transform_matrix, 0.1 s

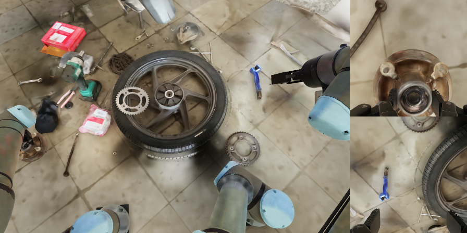R 372 -366 411, 45 1 -89, -2 100 0, 87. L 352 654 124, -1 0 -100, -40 91 0, 49. Camera 62 10 926, 40 -2 -92, -11 -99 -2
right matrix: -0.893 -0.015 0.451 0.372 -0.013 1.000 0.008 -0.366 -0.451 0.001 -0.893 0.411; gripper: 0.087
left matrix: -0.915 -0.404 -0.011 0.352 -0.404 0.915 -0.002 0.654 0.011 0.002 -1.000 0.124; gripper: 0.049

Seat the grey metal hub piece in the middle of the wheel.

left matrix: -0.915 -0.404 -0.006 0.352 -0.404 0.915 -0.001 0.655 0.006 0.002 -1.000 0.140; gripper: 0.009
